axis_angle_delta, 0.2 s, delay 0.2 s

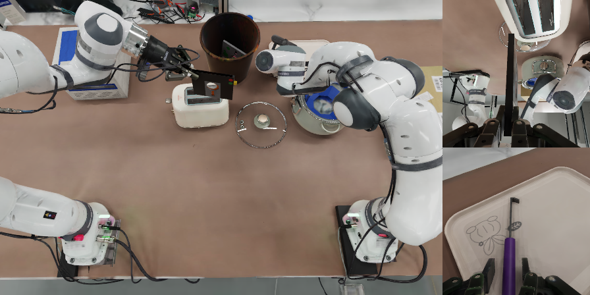R 723 -274 24, 56 -38 -74, -55 -84 2, 36. L 431 102 344, -20 -82 -54, 98 -21 -4, 9. Camera -94 17 1061, 35 0 -94, -1 -100 -1

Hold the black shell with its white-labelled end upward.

right position: -0.1 0.0 2.9; rotation: -0.81 0.58 -0.13 0.1; gripper: 3.6
left position: -0.6 3.9 -0.5; rotation: -0.50 -0.71 -0.49 7.8; gripper: 0.0
